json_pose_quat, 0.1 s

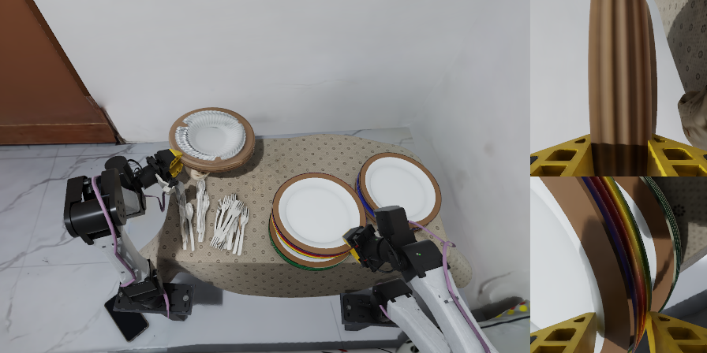R 145 -218 120, 36 37 -86, -64 -57 -52, 32. L 381 288 138, 69 -72 -8, -7 4 -100, 29. Camera -159 19 965, 51 1 -86, 5 -100 2
{"right": {"position": [0.145, -0.218, 0.120], "rotation": [0.253, -0.881, 0.388, -0.093], "gripper": 0.032}, "left": {"position": [0.381, 0.288, 0.138], "rotation": [0.247, -0.282, 0.678, -0.632], "gripper": 0.029}}

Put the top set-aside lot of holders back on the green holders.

{"right": {"position": [0.136, -0.215, 0.093], "rotation": [0.244, -0.889, 0.380, -0.078], "gripper": 0.000}, "left": {"rotation": [0.246, -0.281, 0.678, -0.633], "gripper": 0.000}}
